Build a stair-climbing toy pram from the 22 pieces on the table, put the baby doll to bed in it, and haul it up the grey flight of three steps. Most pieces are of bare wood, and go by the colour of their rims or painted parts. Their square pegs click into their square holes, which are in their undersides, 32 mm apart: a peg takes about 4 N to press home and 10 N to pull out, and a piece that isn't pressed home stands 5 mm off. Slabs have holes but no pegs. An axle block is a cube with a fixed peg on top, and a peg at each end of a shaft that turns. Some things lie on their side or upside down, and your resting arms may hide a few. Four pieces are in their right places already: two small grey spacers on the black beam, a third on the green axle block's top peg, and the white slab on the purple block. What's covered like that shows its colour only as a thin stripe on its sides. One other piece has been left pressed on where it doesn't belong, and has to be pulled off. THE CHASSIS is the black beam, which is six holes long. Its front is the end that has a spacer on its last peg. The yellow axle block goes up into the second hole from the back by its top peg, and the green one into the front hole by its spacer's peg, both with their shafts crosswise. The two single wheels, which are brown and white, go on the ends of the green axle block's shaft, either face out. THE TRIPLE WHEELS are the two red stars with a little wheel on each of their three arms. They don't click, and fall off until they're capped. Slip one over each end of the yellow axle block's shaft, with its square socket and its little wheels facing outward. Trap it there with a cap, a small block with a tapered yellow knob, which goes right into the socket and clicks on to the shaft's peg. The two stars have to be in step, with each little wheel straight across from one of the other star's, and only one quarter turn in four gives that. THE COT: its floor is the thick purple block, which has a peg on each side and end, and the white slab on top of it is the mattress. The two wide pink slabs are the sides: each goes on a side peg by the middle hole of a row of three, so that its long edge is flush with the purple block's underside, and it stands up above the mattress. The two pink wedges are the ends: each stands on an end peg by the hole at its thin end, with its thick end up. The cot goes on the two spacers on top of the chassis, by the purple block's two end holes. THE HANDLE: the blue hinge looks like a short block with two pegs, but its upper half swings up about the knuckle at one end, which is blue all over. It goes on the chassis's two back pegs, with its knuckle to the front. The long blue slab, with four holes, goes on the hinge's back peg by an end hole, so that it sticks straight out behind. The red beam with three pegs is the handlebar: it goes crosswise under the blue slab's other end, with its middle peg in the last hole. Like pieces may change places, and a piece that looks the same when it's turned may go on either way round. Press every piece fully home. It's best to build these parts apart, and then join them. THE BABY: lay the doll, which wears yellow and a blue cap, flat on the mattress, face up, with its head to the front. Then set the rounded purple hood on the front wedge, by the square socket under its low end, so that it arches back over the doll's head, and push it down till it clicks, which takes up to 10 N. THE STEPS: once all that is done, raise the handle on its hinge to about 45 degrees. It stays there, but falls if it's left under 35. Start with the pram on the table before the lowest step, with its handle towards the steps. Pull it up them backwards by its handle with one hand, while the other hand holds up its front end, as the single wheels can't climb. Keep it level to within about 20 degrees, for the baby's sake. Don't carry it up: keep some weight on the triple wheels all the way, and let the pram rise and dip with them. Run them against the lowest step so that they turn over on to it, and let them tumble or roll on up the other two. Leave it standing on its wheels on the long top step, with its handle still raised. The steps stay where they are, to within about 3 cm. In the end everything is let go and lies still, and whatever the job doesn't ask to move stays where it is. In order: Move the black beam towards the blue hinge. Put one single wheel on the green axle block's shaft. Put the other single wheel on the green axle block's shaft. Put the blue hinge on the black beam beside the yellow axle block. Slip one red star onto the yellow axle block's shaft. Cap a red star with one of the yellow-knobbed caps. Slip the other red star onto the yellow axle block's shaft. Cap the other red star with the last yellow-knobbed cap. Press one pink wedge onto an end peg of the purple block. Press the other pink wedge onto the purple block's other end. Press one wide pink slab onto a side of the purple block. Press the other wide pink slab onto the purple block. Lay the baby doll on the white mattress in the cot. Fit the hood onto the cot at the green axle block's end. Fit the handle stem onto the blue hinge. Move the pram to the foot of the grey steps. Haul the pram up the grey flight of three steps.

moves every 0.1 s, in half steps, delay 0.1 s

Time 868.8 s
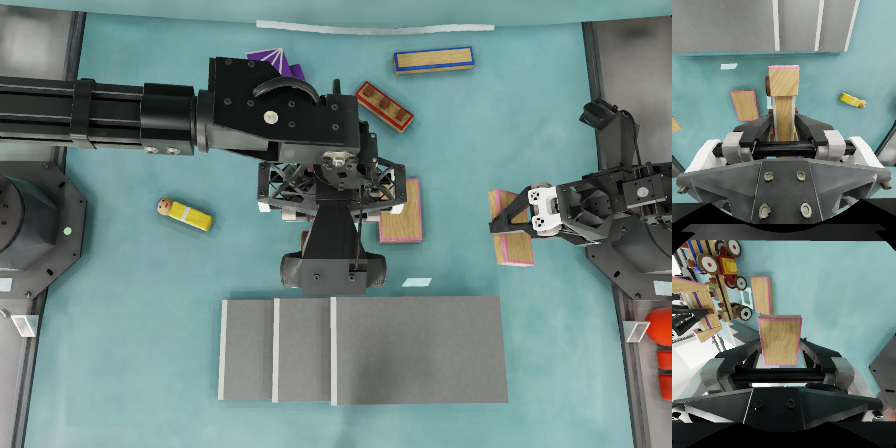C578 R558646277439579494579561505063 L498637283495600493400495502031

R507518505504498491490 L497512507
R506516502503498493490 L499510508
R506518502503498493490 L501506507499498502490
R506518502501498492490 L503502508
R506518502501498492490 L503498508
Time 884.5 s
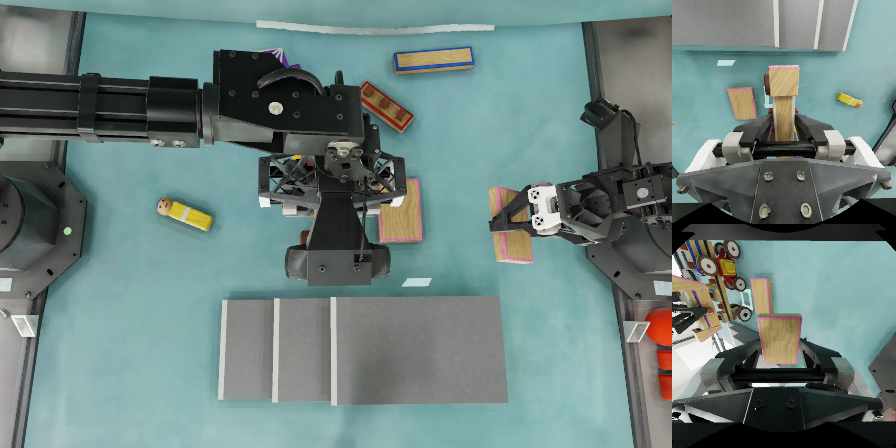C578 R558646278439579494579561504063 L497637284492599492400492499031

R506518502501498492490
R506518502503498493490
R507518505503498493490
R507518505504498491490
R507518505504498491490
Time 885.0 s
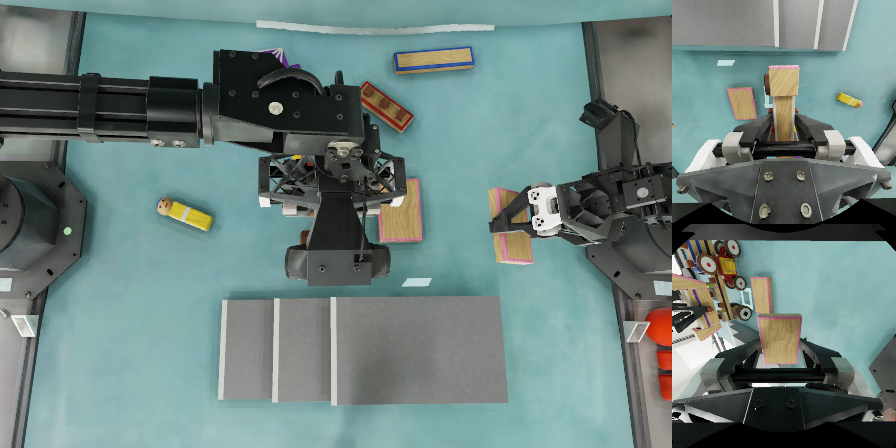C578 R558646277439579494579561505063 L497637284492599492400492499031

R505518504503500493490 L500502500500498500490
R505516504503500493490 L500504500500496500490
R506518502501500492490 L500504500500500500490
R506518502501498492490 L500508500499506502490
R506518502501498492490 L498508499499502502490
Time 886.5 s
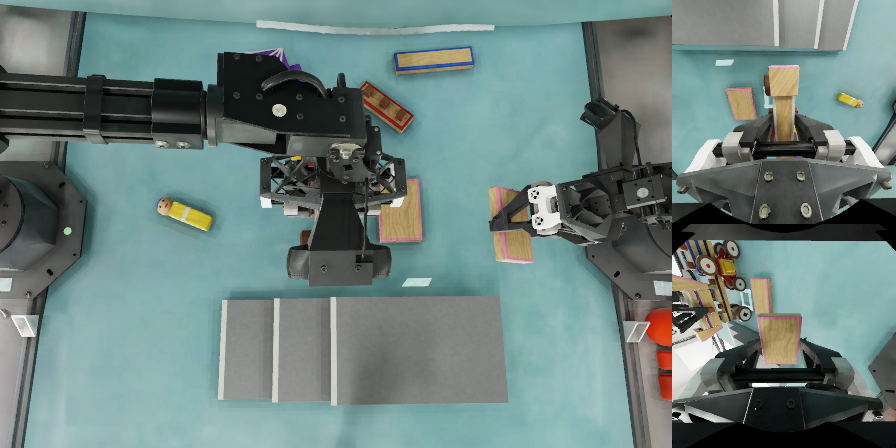C578 R558646278440579494579561504063 L497638284492599492400491499031

R506518502501498492490 L499508497
R506518502503498493490 L500508500
R505516504503498493490 L500508500
R507518505504498491490 L500506500
R507518505503500493490 L498506499
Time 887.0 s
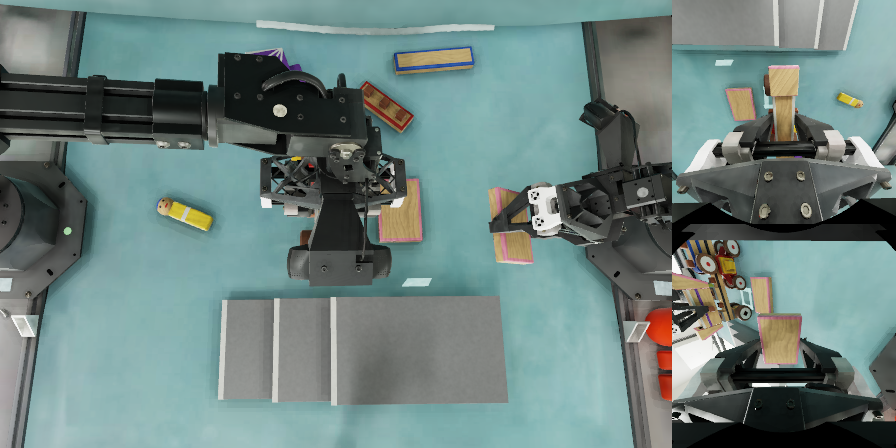C578 R558646277439579494579561505063 L497638284491599492400491499031

R507518505503498493490 L500506500
R506518502503498493490 L498504499
R507518505503500493490 L498504499
R507518505504500491490
R506518502503498493490 L498504499
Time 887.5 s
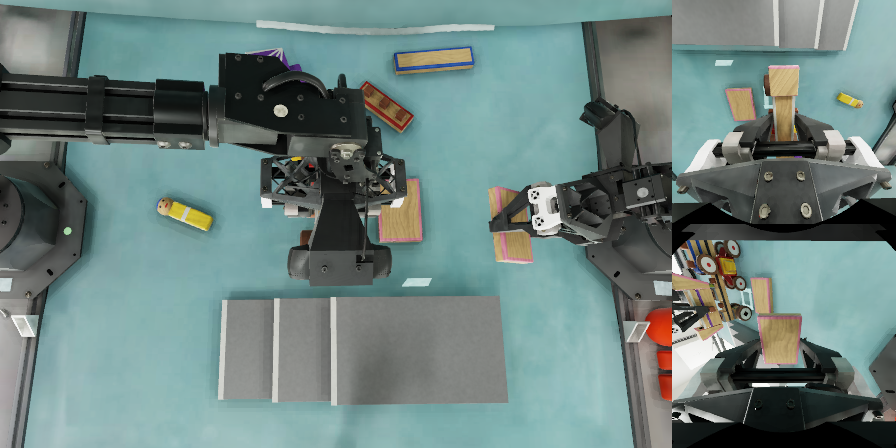C578 R558646278439579494579561504063 L497638284491599492400491499031

R506518501501496492490 L498504499
R506518501501498492490 L498504499
R507518503502500490490 L500504500
R507518503504498491490
R505518504503498493490 L498504499
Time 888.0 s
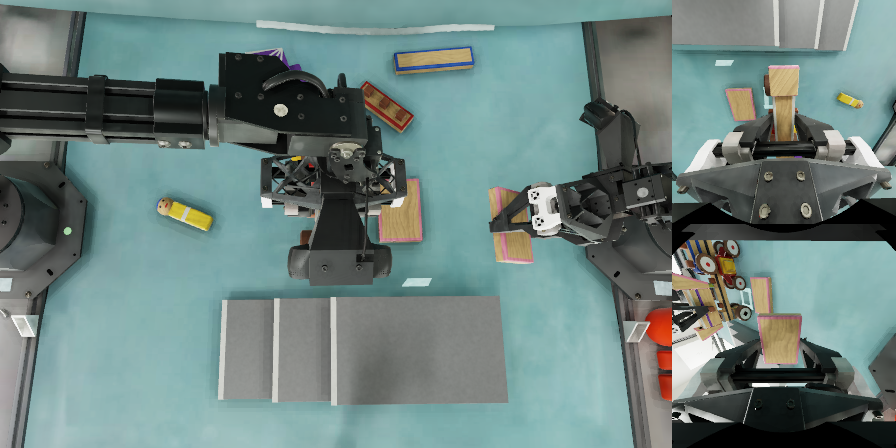C578 R558646278440580494579560505063 L497638284491599492400491499031

R506518502503498493490
R505518504503498493490 L498504499
R506518502501498492490 L499504497
R506518502501498492490
R507518505503500493490
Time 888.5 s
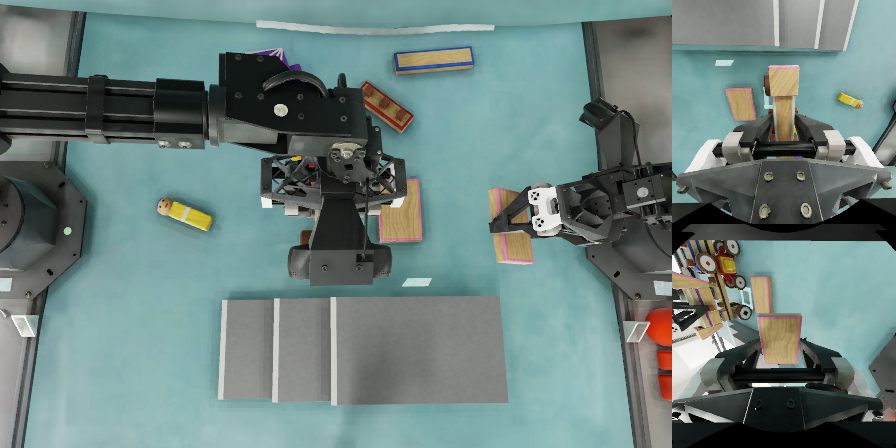C578 R558646277439579493579561505063 L497638284491599492400491499031

R507518505503500493490
R507518505504500491490
R507518503503498493490
R507520503504498491490
R506518502501498492490
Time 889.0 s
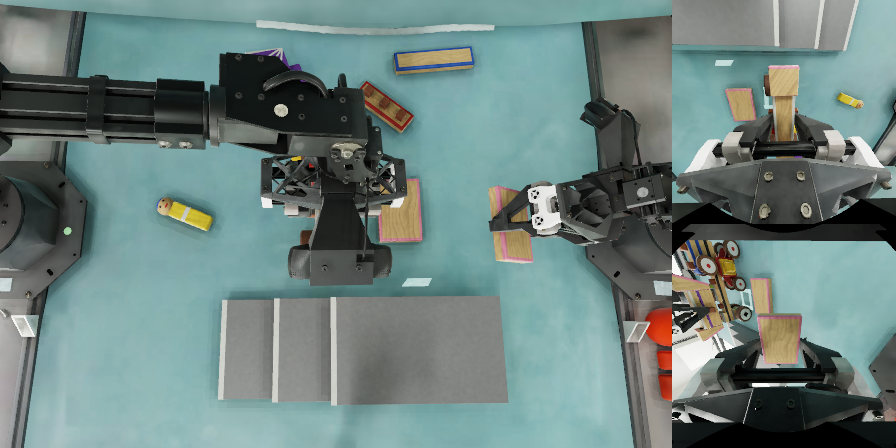C578 R558646278439579494579561504063 L497639284491599492400491499031

R506518502501498492490
R506518502501498492490 L498504499
R507518503504498491490 L497504501
R507518505504500491490
R507518505504500491490
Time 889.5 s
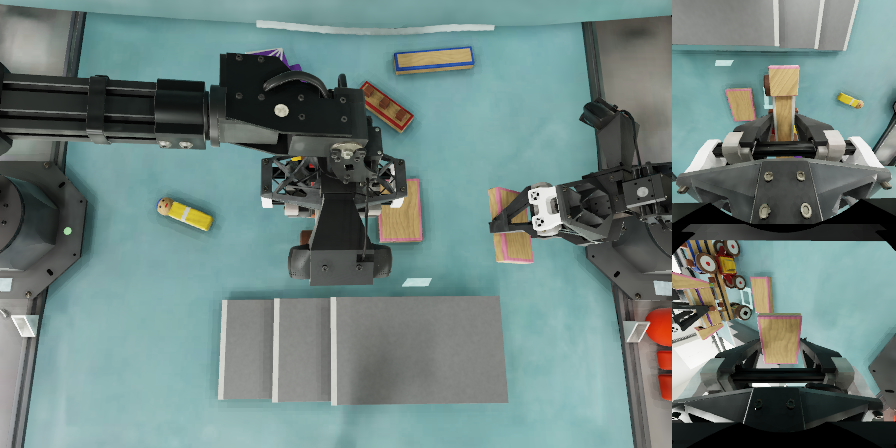C578 R558646278440580494579561504063 L497639284491599492400491499031

R506518502503498493490
R506518501503498493490 L498504499
R506518501501498492490
R506518501501496492490 L498504499
R506518502503496493490 L498508499
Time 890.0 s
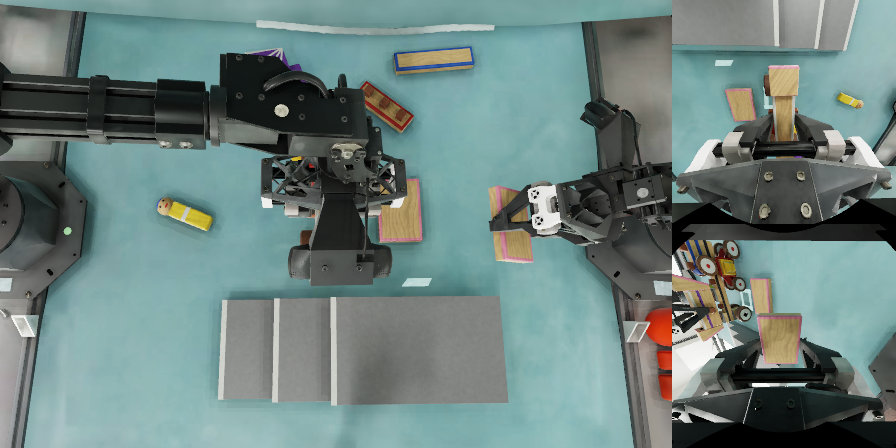C578 R558646277440579494579561505063 L497639284491599492400491499031

R506518502504498491490 L494520504503500503490
R505516504503500493490 L491528507504500506490
R506518502503498493490 L491536511507500509490
R506518501503498493490 L486544512506500511490
R506518501503498493490 L486542512506500511490
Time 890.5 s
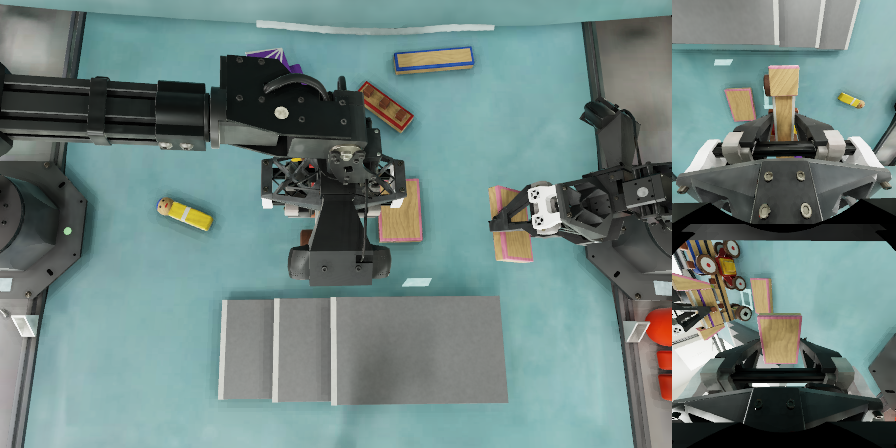C578 R558646278439579494579561504063 L497639285491599492400491499031

R506518501502498490490 L486542512506500511490
R506518501501496492490 L487540510504500510490
R506518502503496493490 L486540512504500510490
R505518504503500493490 L491530507503500508490
R507518505503500493490 L492516503499500506490
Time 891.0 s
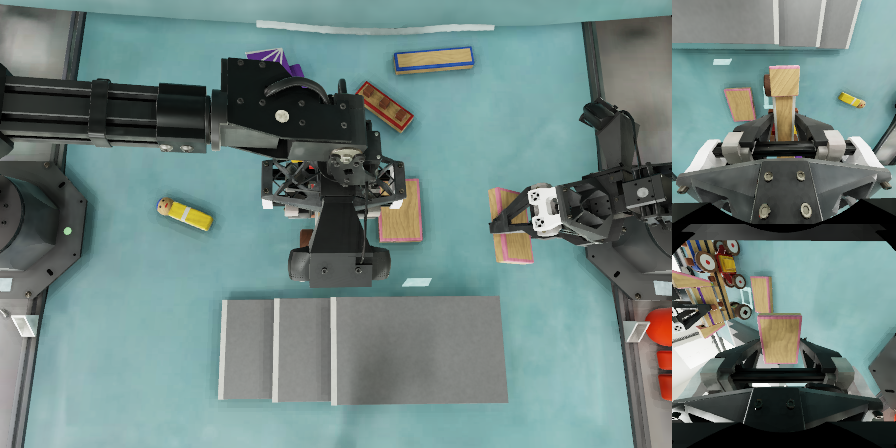C578 R558646278439579494579561505063 L497640285491599493400491499031

R507518505501500492490 L497508503498498504490
R507518503502498490490 L498504499499498502490
R507518505504498491490 L501498498
R507520503504498491490 L499498497497498501490
R505518504503498493490
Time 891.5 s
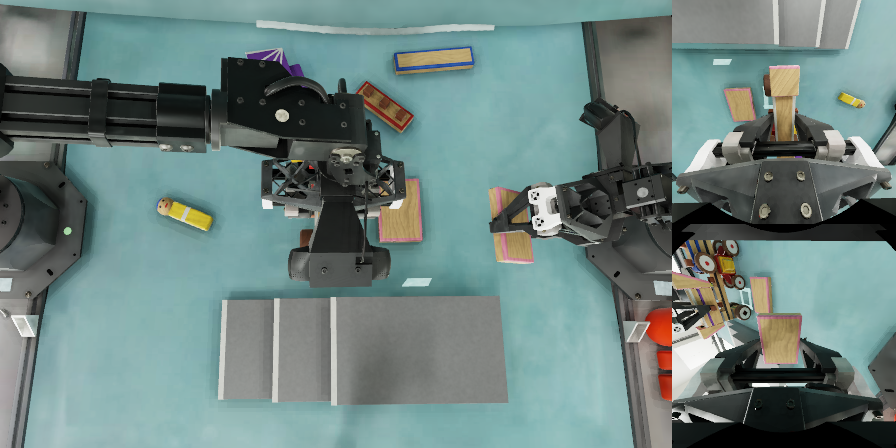C578 R558646278440580494579561505063 L497640285491599493400491499031

R505516504503500493490
R505518504501500492490
R506518502501498492490
R506518502503498493490
R507518505503498493490
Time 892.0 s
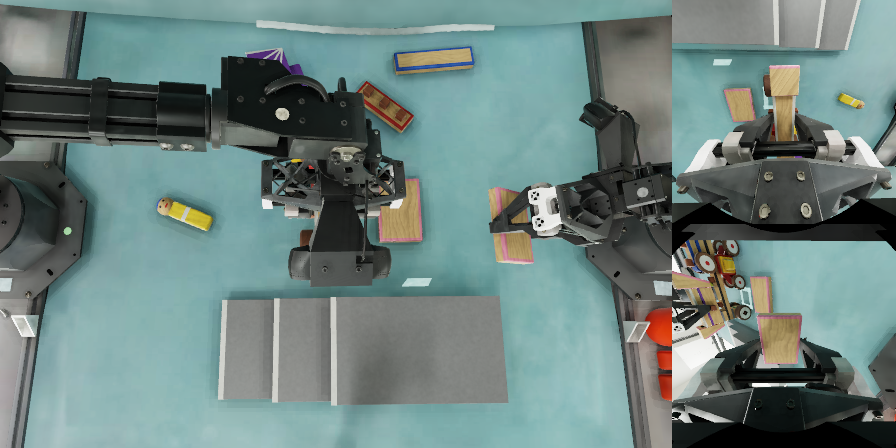C578 R558646277440579493579561505063 L497640285491599492400491499031

R507518505503500493490
R507518505503500493490
R507518505503500493490
R507518503503498493490
R506518502501498492490
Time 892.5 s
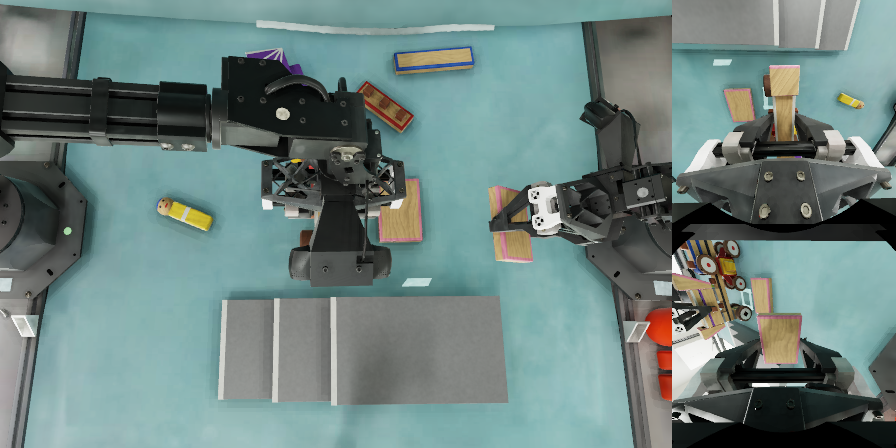C578 R558646278439579494579561505063 L497640284491599492400491499031

R506518502502498490490
R507518503504498491490
R507520503504498491490
R506518502501500492490
R506516502501498492490
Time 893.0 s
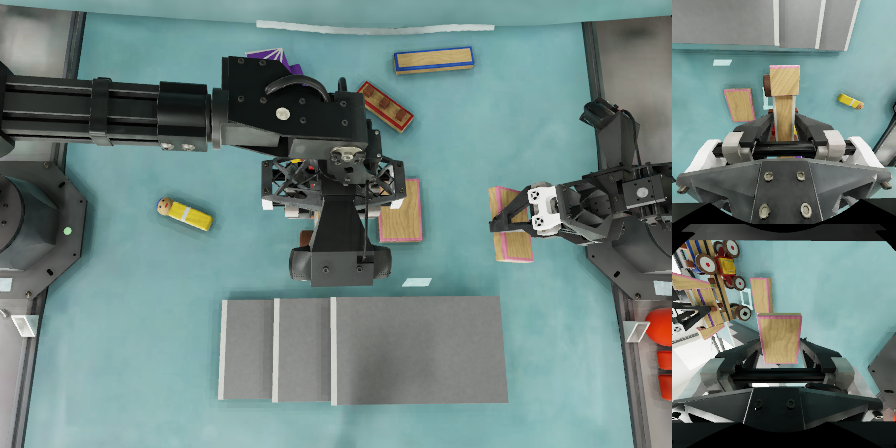C578 R558646278440580494579561505063 L497640284491599492400491499031

R506516502501498492490
R505516504503498493490
R505516504503500493490
R505516504503500493490
R505516504503498493490
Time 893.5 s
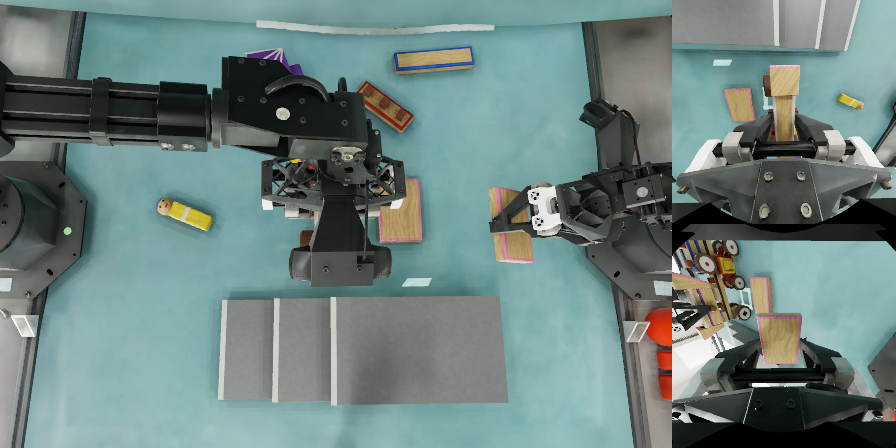C578 R558646278440580494580560504063 L497640284491599492400491499031

R506516502503498493490
R506516502503498493490
R506516502503498493490 L500500500500500500514
R506516502503498493490 L500498500501500498514
R506516502501498492490 L503498499501500498511
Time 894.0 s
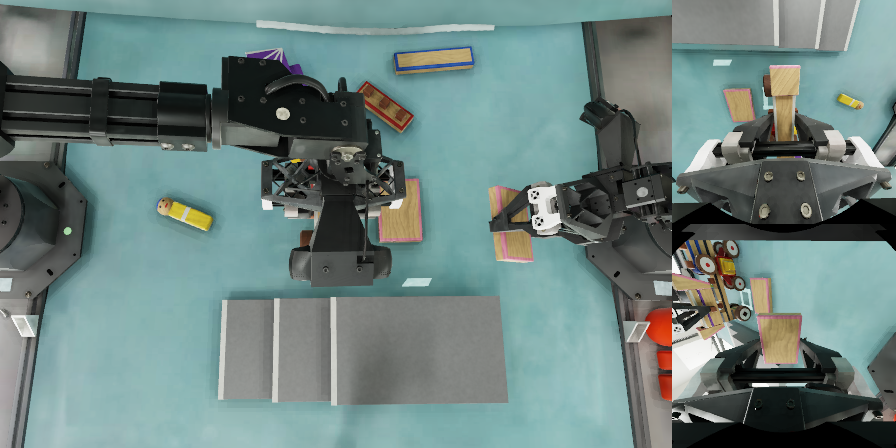C578 R558646278440580494580560505063 L497639284490599492401490498041

R504516502501498492490
R506516502501500492490
R506518502503500493490
R505516504503500493490
R506516502503498493490
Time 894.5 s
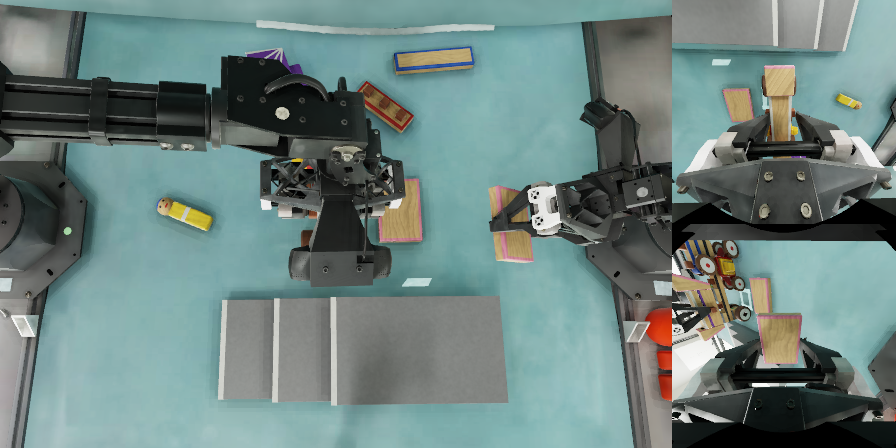C578 R558646278440580494580560504063 L497639284490599492401490498043

R504516500503498493490
R506516502503496493490
R504516500503496493490
R504516502503498493490
R505518504503498493490
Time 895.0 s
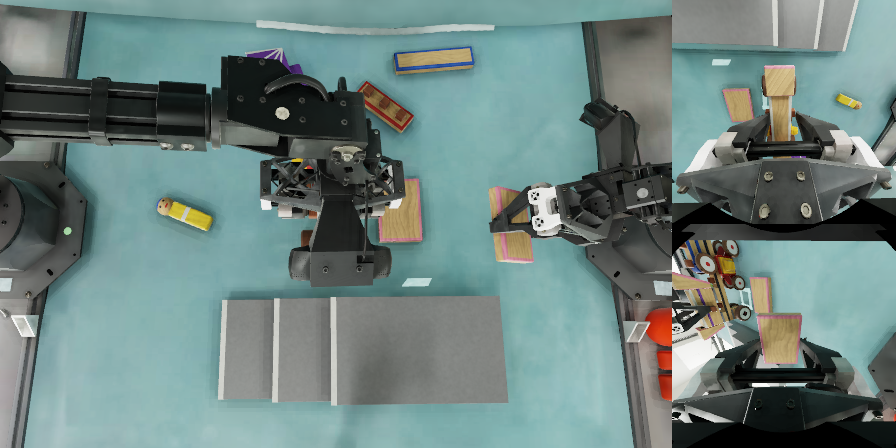C578 R558646278440580494580560505063 L497639284490599492401490498043

R506518502503498493490
R506516502501498492490
R506518502501498492490
R505516504501500492490
R505516504503500493490
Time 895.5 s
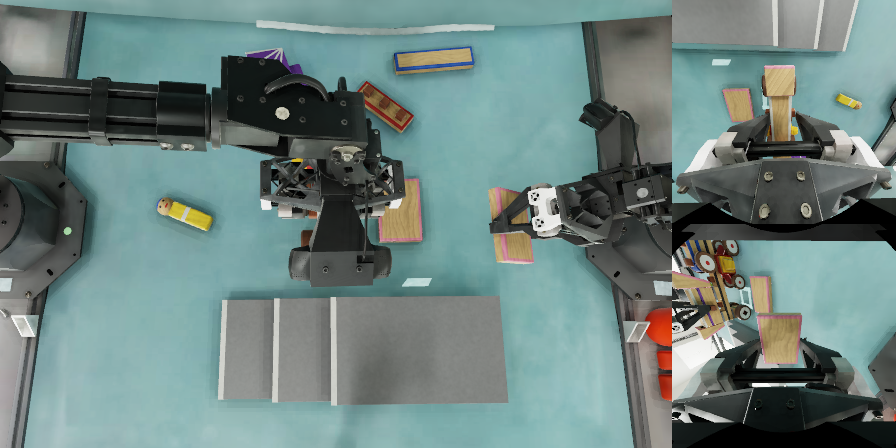C578 R558646277440580493579561505063 L497639284490599492401490498043

R505516504503500493490
R505516504503498493490 L504500502
R507518503503498493490
R506516502503498493490
R505516504503498493490 L504502502
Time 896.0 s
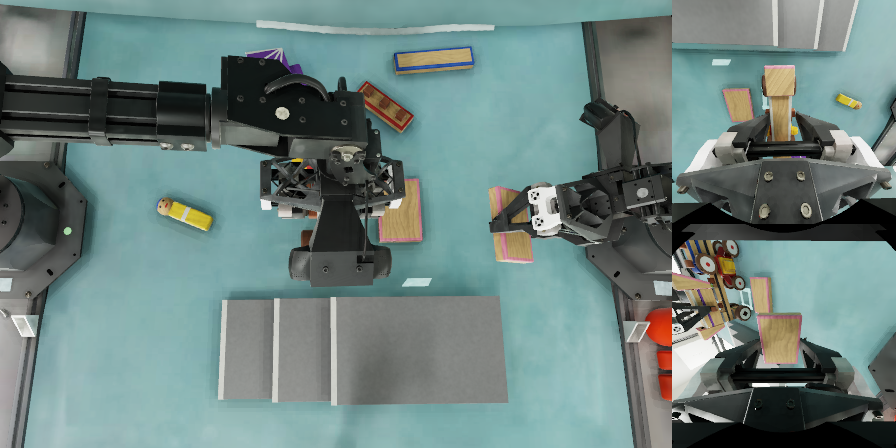C578 R558646278440580494579561505063 L497639284490599492401490498043

R505518504503498493490
R505516504503498493490
R505518504503498493490 L504478500
R505516504503498493490 L504454502
R507518505503500493490 L514418502
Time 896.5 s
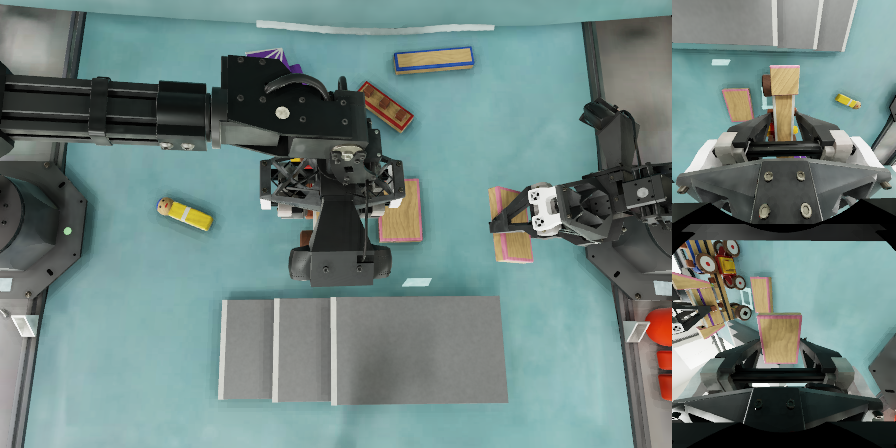C578 R558646277439579494579561505063 L496638284489599492401489498043

R507518503503500493490 L528392505501502494500
R507518505501500492490 L564436512504502491524
R506518502504498491490 L597486522507502488524
R506516502503498493490 L610548527510502487513
R506518502503498493490 L609580529510502487500
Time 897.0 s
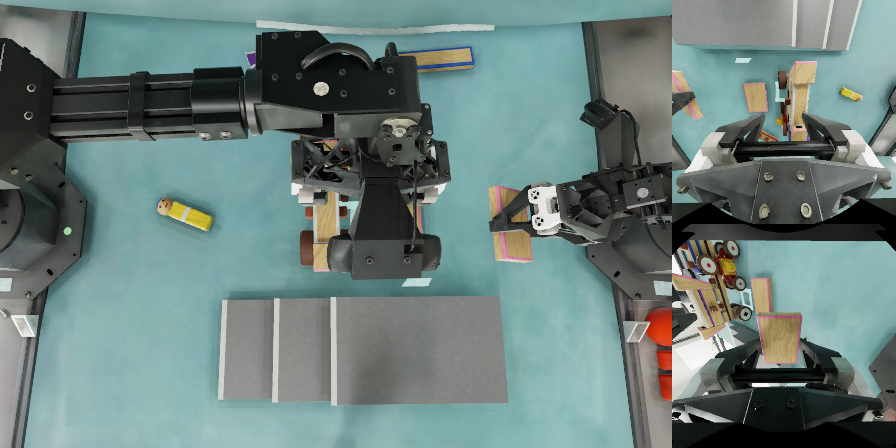C578 R558646278439579494579561504063 L508630286491599494400491499066

R506518501501498492490 L589592527510502487500
R506516501503496493490 L569594523507502488500
R507518503504496491490 L547580518505502489500
R507518503504498491490 L532568516504502491500
R507518503504498491490 L522544516504502491500
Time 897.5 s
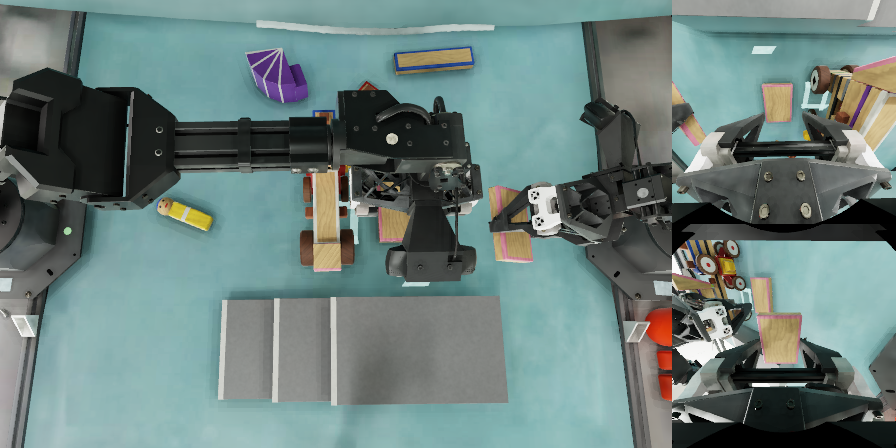C578 R558646278440579494579561505063 L523652289495600498400495499066

R506516502501498492490 L511536511503502493500
R506516502501498492490 L506516511502502494500
R506518502503498493490 L506498511
R505518504503500493490 L506490511
R505518504503500493490 L504486510
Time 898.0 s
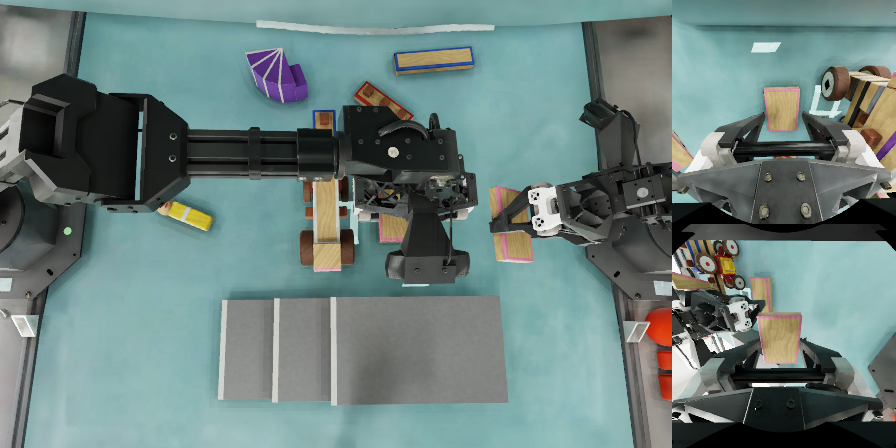C578 R558646278440579494579561505063 L524660289496600499400496499066

R506518502501498492490 L504486510
R506518502501498492490 L504486510
R507518503503498493490 L504486510
R507518505504498491490 L504486510
R507518505504498491490 L505486509
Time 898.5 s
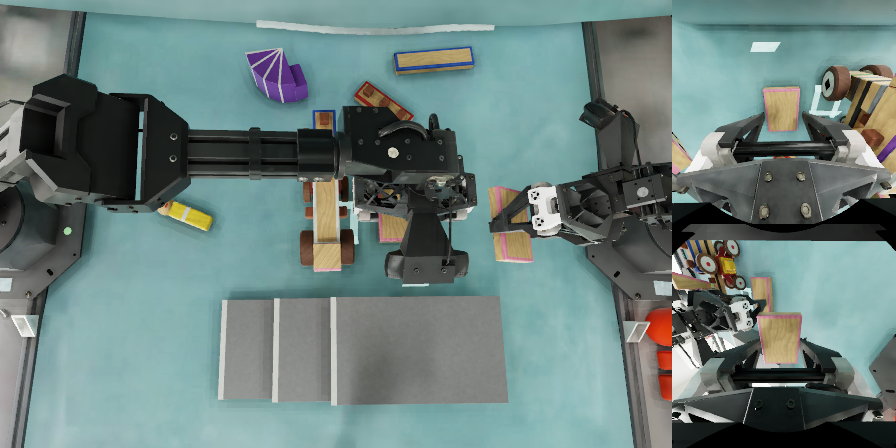C578 R558646278439579494579561505063 L524660290496600499400496500066

R507518503502500490490 L505482509
R505518504503500493490 L506482507
R505518504503498493490 L506484507
R506516502503498493490 L506484507
R506518502501498492490 L505484509
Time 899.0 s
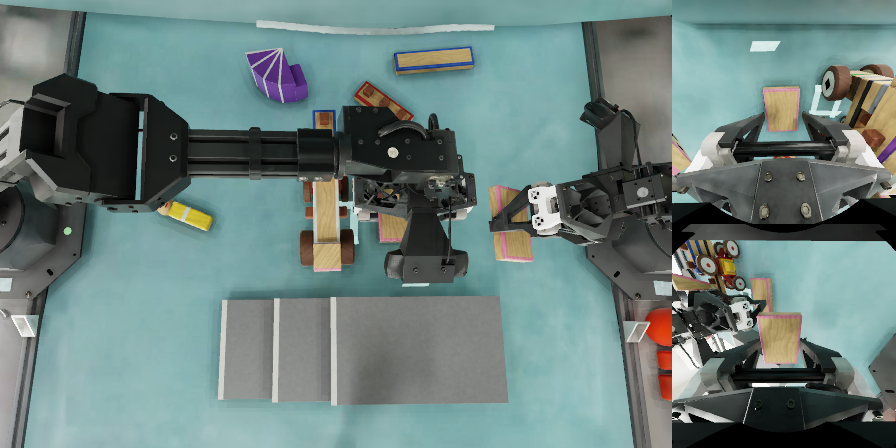C578 R558646278439579494579561505063 L524661290496600499400496500066

R506518502501498492490 L507482505
R506518502501498492490 L506484507
R505516504503500493490 L506484507
R507518505503500493490 L506482507
R507518505504498491490 L505484509
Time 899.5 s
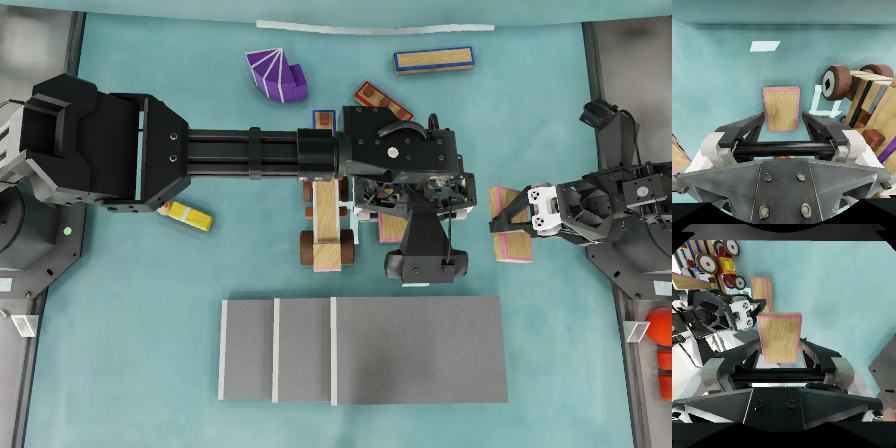C578 R558646278439579494579561504063 L524661290496600499400496500066

R506518502504498491490 L506484507
R507518503504498491490 L506482507
R506516502503498493490 L508482508
R504518500501498492490 L506484507
R504516502501498492490 L508482508
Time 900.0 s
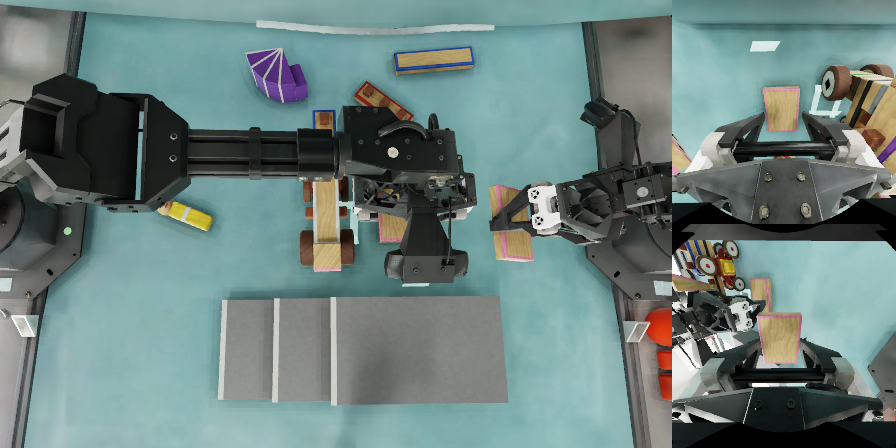C578 R558646278440580494580560504063 L524661290496600499400496500066

R504516502503498493490 L505482509
R506516502503498493490 L505484509
R506516502503498493490 L505484509
R506516502503498493490 L505482509
R504516502503498493490 L505482509
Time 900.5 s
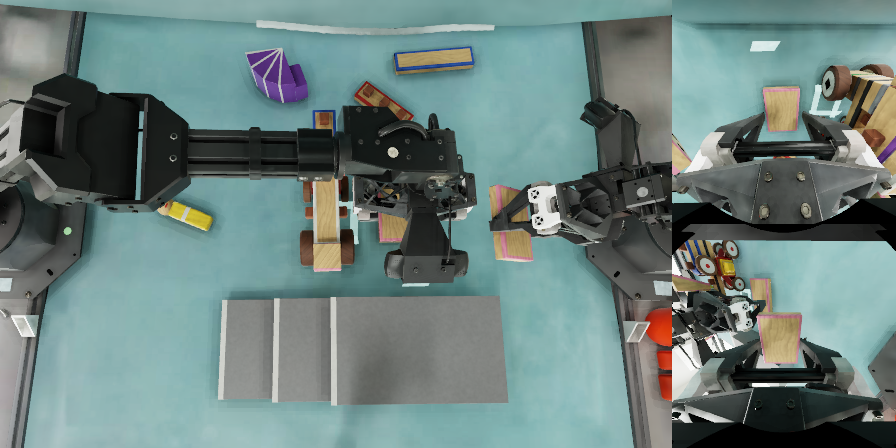C578 R558646278440580494580560504063 L524661290496600499400496500066

R506518502503498493490 L507488509
R504516500503498493490 L508494512501500494500
R506516501501498492490 L508498512499500491500
R506516501501496492490 L508502517499498491500
R506518502503496493490 L507492514501500494500
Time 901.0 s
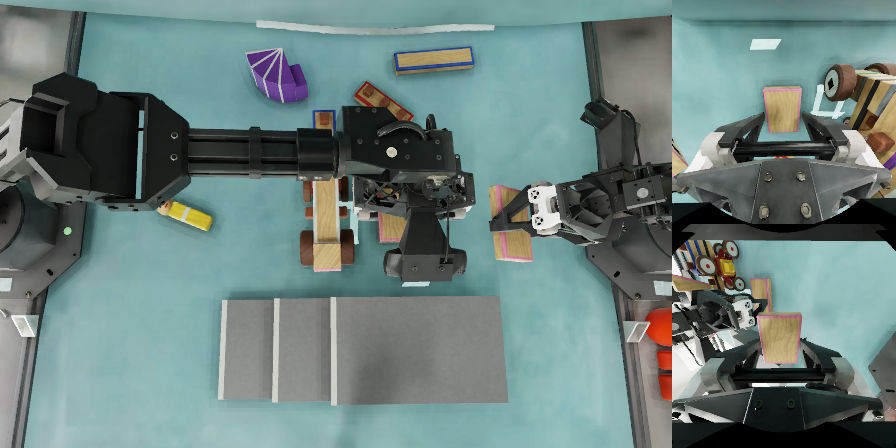C578 R558646277440580494580560505063 L524663291498600499400498499066

R505516504503498493490 L508482508501500494500
R505516504503500493490 L507480505
R505518504503500493490 L507482505
R505516504503498493490 L507482505
R506516502503498493490 L507482505
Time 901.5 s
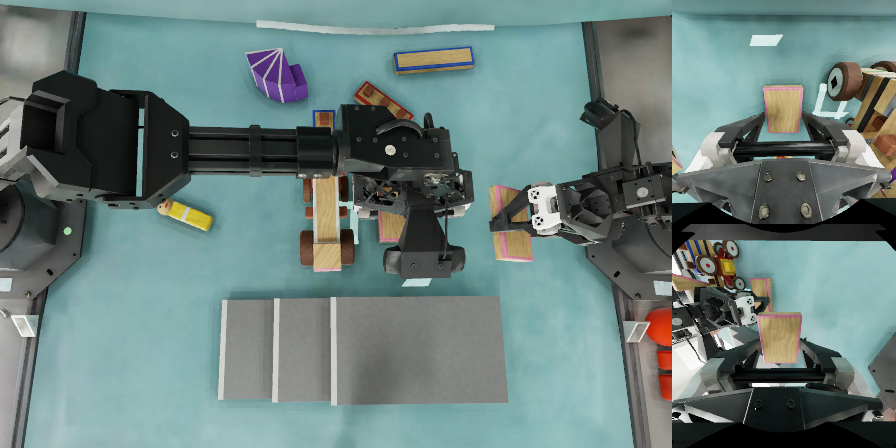C578 R558646278440579494579561504063 L525663291498600499400498499066

R506516502503498493490 L504482506
R506516502501498492490 L504482506
R506518502501498492490 L505480504
R506518502501500492490 L505482504
R505516504503500493490 L504482506
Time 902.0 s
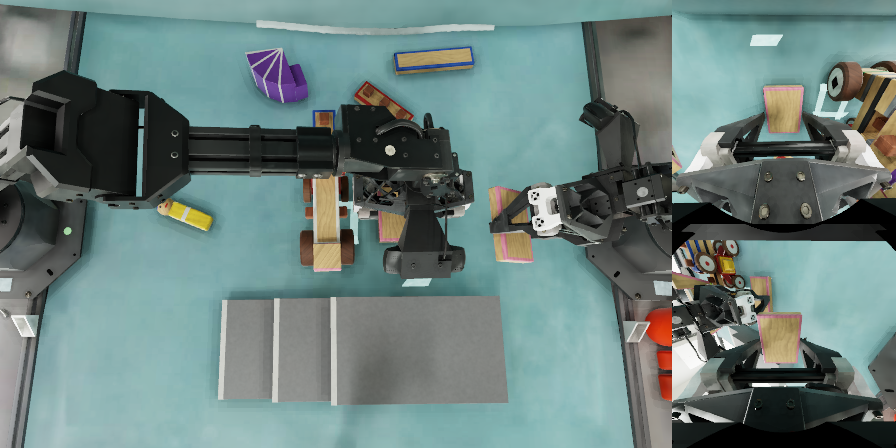C578 R558646277440579493579561505063 L525664291498600499400498499066

R505516504503500493490 L504482506
R506516502503498493490 L504482506
R506516502503498493490 L504482506
R506516502503498493490 L504482506
R506518502503498493490 L505488504
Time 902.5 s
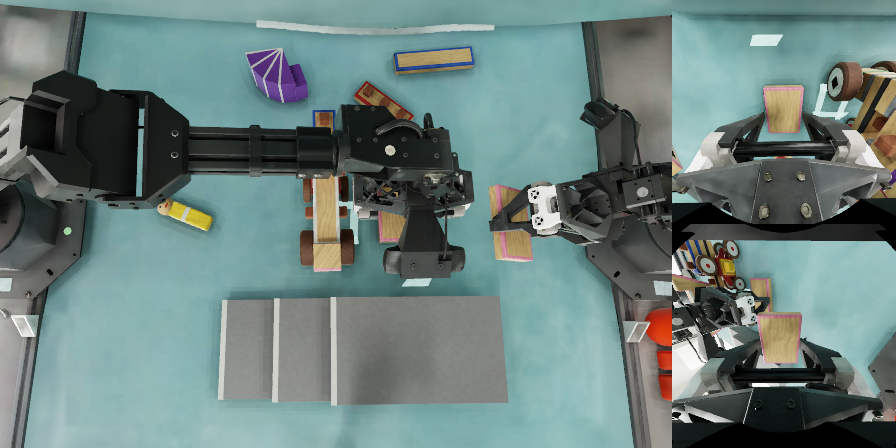C578 R558646278440580494579561504063 L525664291498600499400498499066

R506518501501498492490 L505498504
R506518501501498492490 L503502503
R506518502501498492490 L503502503
R506518502504498491490 L505500504
R506516502503498493490 L504502506
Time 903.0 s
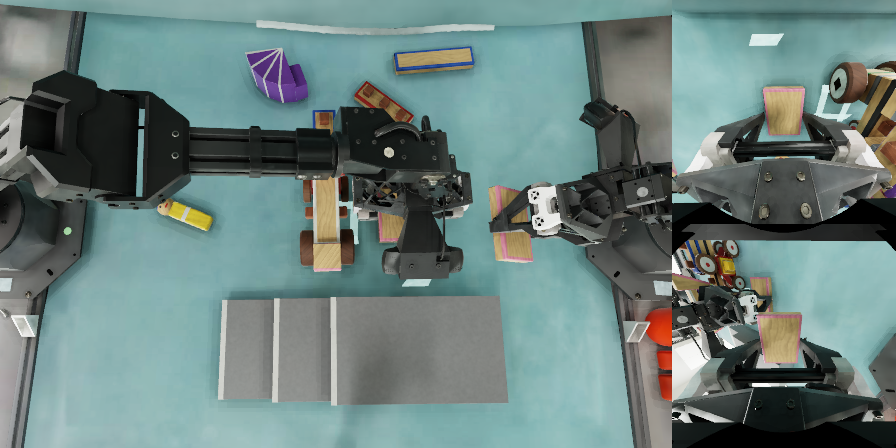C578 R558646278440579494579561504063 L525665291499600499400499499066

R506516502503498493490 L504506506
R506516502503498493490 L502510505
R506516502503498493490 L500508504
R506516502503498493490 L500504504
R506518502503498493490 L498502504
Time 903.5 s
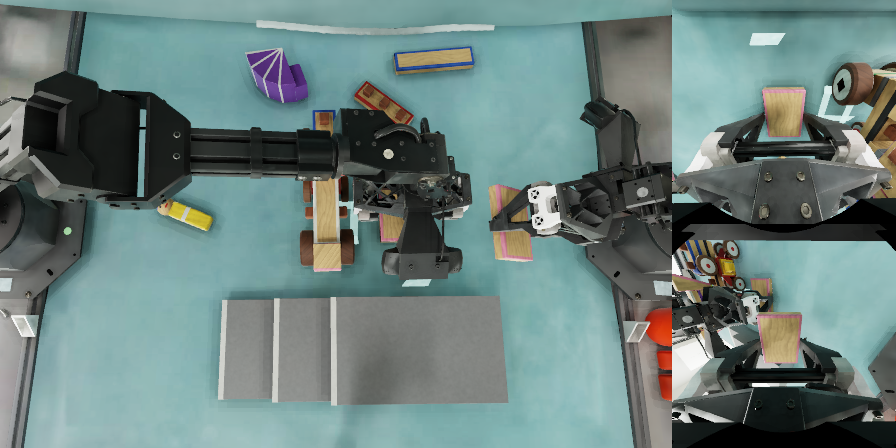C578 R558646278440579494579561504063 L525666291500600499400500499066

R506516501503496493490
R506518501503498493490 L500500504
R506518501501498492490 L502498505
R506518501503498493490 L502498505
R506518502504496491490 L504496506
